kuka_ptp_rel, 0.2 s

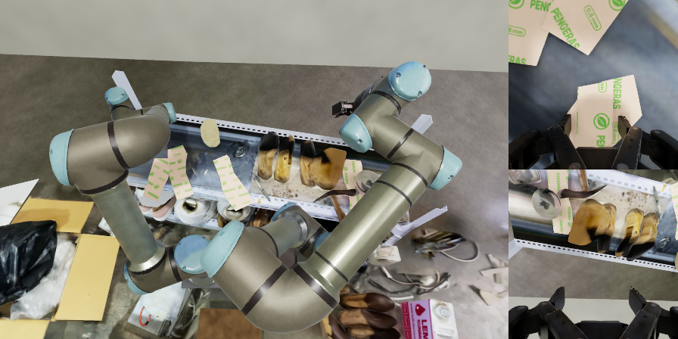R joints 45 -126 111 -96 -71 -41, 377 -274 948, 47 0 -88, 0 100 0, 88. L joints 108 -60 101 -131 -90 -10, 537 524 548, 0 0 -100, -49 87 0, 68. Camera -174 44 1605, 48 -2 -88, -1 -100 2

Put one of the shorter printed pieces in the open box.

L: PTP_REL {A1 0.01, A2 -0.30, A3 -0.14, A4 0.50, A5 0.00, A6 -0.01}
L: GRIP(67.8)
